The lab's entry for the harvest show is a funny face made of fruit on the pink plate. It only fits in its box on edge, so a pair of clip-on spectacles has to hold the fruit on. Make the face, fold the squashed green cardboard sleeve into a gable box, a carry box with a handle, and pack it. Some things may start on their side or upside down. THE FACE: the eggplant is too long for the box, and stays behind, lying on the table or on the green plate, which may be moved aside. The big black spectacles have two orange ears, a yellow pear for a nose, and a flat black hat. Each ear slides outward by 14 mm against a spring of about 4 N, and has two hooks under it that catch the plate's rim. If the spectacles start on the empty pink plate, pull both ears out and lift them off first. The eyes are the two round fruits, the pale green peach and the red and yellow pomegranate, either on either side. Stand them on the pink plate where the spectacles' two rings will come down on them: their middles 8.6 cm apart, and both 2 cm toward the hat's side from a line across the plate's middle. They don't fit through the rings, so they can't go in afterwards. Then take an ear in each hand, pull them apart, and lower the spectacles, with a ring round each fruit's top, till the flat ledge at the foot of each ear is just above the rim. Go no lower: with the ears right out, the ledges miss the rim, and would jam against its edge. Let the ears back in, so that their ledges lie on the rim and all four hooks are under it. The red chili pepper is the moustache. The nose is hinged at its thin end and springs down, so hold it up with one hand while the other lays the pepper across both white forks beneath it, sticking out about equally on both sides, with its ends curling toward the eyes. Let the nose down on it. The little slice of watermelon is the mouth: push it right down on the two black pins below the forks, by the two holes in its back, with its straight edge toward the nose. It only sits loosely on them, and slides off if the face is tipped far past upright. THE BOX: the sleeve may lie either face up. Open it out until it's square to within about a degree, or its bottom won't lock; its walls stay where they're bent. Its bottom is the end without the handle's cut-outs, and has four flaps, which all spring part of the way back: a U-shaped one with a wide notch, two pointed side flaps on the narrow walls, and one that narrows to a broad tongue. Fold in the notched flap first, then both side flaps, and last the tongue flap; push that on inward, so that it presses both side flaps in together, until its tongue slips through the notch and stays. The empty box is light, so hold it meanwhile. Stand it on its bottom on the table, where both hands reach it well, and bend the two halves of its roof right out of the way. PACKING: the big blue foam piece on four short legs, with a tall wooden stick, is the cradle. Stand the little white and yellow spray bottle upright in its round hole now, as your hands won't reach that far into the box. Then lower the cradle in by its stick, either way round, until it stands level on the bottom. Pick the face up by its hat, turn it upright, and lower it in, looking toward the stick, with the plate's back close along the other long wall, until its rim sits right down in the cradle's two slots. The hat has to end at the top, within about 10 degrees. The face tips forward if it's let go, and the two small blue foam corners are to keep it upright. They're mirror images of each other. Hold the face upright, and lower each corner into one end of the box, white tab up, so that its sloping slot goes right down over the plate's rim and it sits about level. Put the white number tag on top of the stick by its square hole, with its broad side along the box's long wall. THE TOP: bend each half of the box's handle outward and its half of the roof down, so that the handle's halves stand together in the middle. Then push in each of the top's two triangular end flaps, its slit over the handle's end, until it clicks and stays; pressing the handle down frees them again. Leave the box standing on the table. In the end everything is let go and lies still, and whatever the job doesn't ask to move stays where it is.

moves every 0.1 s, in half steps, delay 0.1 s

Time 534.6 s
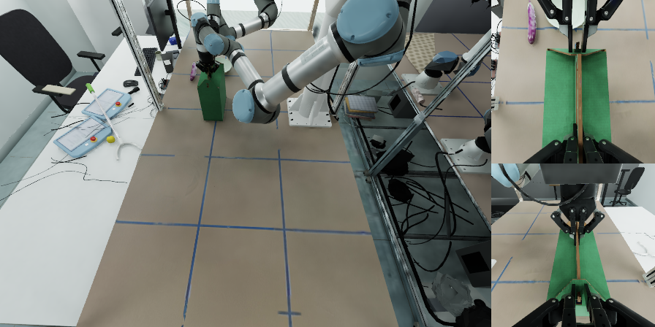C556 R455679558496571429400500506019 L455685525501598517600500495006

R506428572500500500540
R503410593500500500540
R502428576500500500540
R501448554500500500540
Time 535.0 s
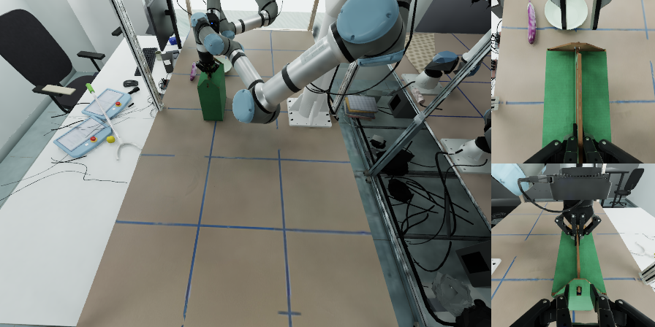C556 R456672565496570429400500505043 L455685525501598517600499495006

R501470534502500500532
R500484518502500500521
R500492512500500500516
R499496508500502500505
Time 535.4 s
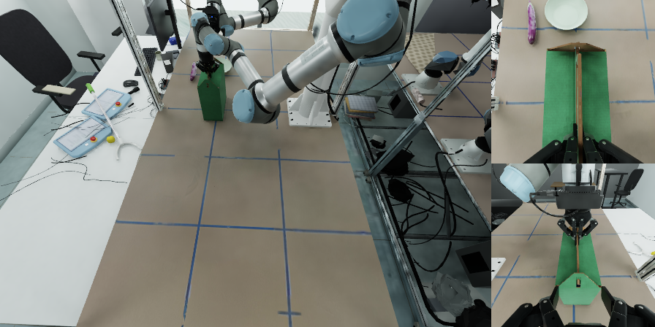C556 R456667570496571429400500505076 L455685525501598517600500495006

R499498506
R499498504
R499498504
R499498504
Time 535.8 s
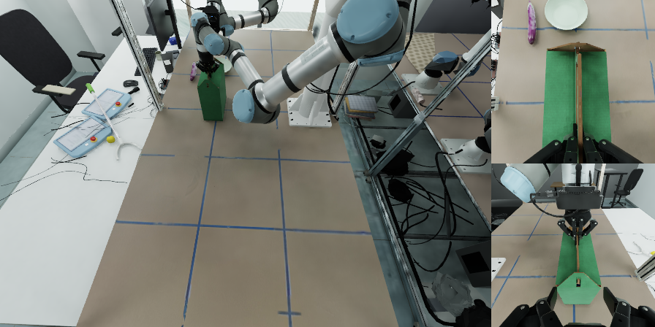C556 R456667570496571429400500506080 L455685525501598517600500495006

R499498504
R499498504
hold
hold
hold
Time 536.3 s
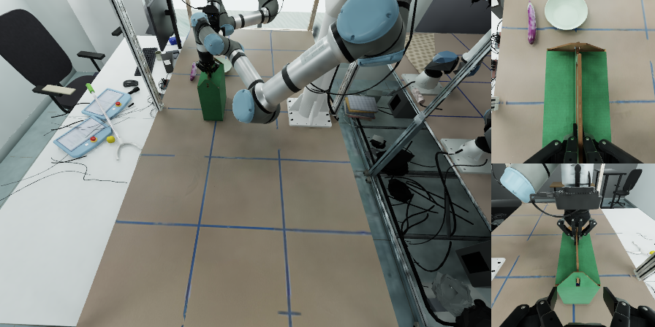C556 R456667571496571429400500506079 L455685525501598517600500495006

hold
hold
L500500500500500500514
L500500500500500500514
L500500500500500500514
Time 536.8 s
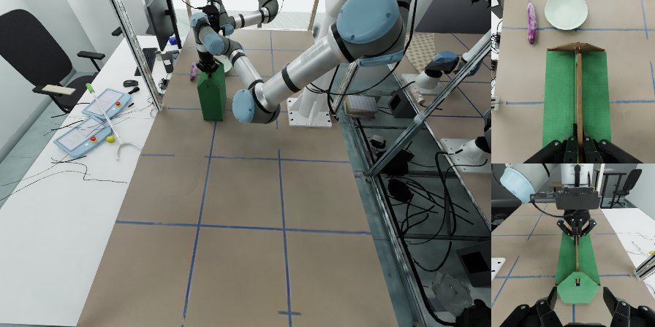C556 R456666571496571429400500506079 L455685525501598517600500495006

L500500500500500500514
L500500500500500500507
hold
hold
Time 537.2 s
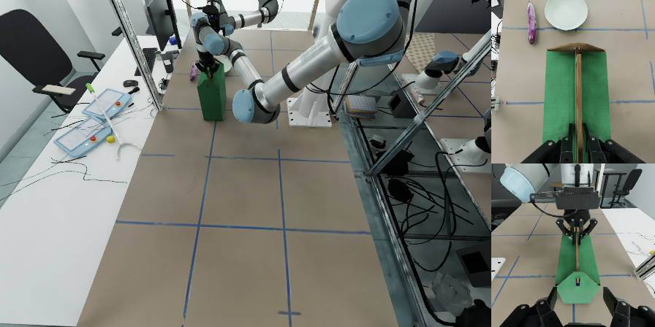C556 R456667571496571429400500506079 L455685525501598517600500495020

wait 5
L500452500
L500404500
L499400490506500499500
L499412480510502501500
L498436472516502500500
L497454464520502499500
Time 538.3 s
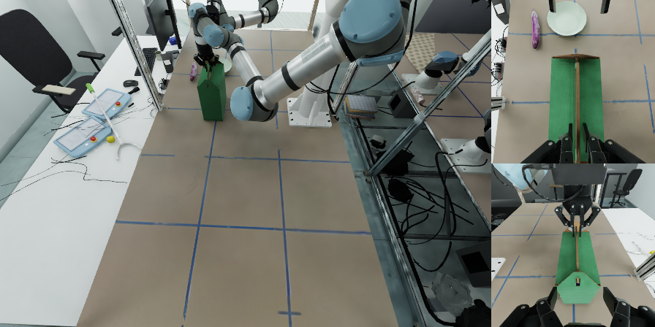C556 R456667571496571429400500506079 L455674524501598519600500494020

L496468458522500499500
L497476466518500498500
L499484462520500497500
L499490460520500497500
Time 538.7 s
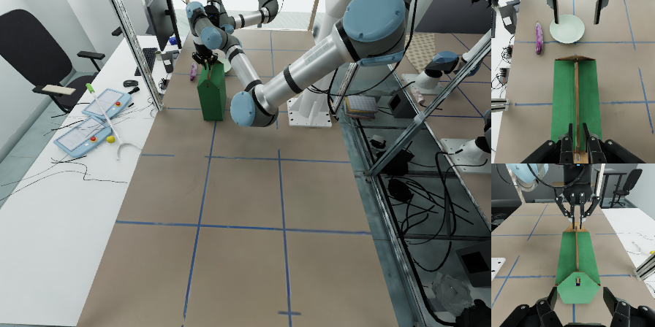C556 R456667571496571429400500506079 L454669520502596527600500494020

L498492456522500499500
L498494454524500499500
L497496452526500498500
L499498462522500499500
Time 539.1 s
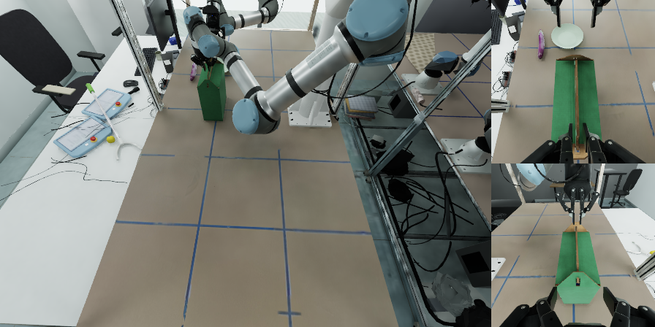C556 R456667571496571429400500506079 L454668516502593536600500494020

L499498460522500499500
L499498460522500499500
L498496456524500499500
L498496454524500499500
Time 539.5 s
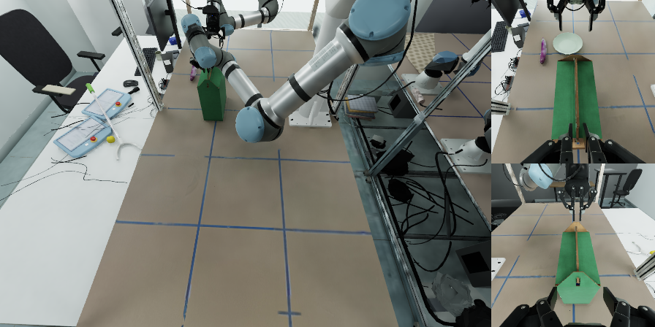C556 R456667571496571429400500506079 L453668511503589545600500494020

L497498450526500496500
L496500458520500497500
L498500458520500497500
L498502458520500497500
